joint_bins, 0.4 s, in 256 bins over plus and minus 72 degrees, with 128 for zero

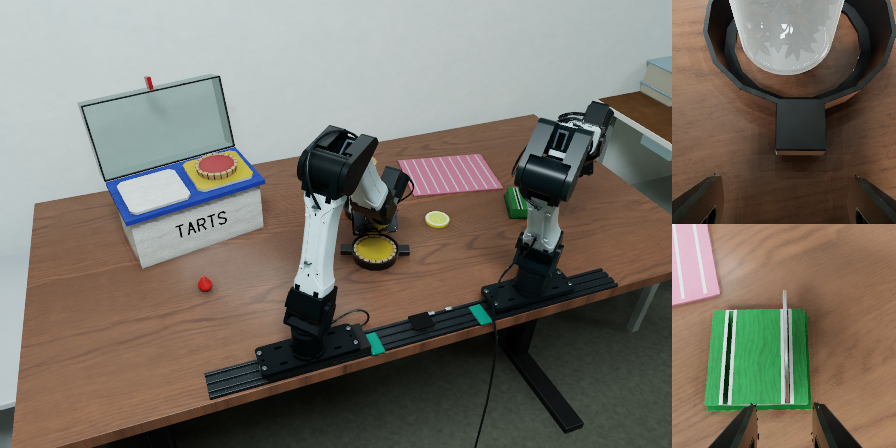R joints -53 63 41 -27 -21 -22, 226 -460 169, 64 -29 -71, -42 -91 0, 26. L joints -50 104 46 8 -26 -27, 324 -11 47, 70 -15 -69, -22 -98 -1, 58. Camera -728 453 922, 75 -27 -61, -33 -94 0

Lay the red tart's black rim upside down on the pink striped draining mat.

128 128 128 128 128 128 73 128 128 128 128 128 128 160
